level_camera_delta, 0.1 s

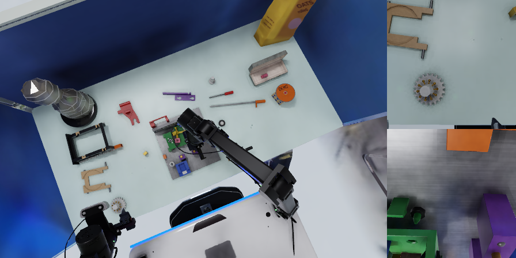R -20 916 88, -28 95 -11, 38 1 -93, 6. L -264 775 -165, -16 88 44, 94 0 35, 79. Camera 968, 0 99 15, 100 0 0

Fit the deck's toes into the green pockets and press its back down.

R504498502500501500494 L500500500500500500501
